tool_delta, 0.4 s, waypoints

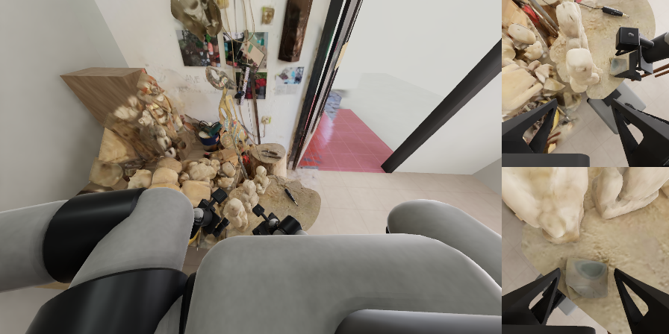R 52 700 265, -36 89 29, 72 6 69, 89. L -126 544 252, 35 84 42, 76 1 -65, 89. Base. Camera 754, 0 72 70, 100 0 0

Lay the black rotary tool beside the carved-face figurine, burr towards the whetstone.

R498500493500498500501 L500500500500500500501 B500500500
